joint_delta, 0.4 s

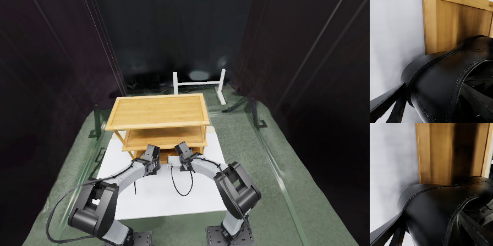R joints 31 99 57 -16 9 -64, 367 -41 72, 52 14 -84, 85 1 53, 66. L joints -20 93 51 -21 -17 -108, 357 151 66, 51 12 -85, 86 0 51, 65. Camera -62 -30 854, 68 -4 -73, -7 -100 -1

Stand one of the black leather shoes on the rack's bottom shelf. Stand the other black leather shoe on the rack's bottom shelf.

R511441496426510516501 L482441508428479486501
